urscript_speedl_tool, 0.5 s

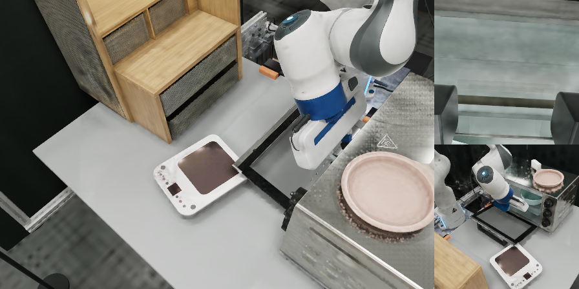R 200 612 437, 37 87 -34, 68 0 74, 32. Camera 715, -6 79 61, 100 8 0

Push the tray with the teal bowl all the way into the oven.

speedl(in_tool([-0.018, 0.001, 0.011, 0.00, 0.01, 0.00]), a=5)
rq_move(152)
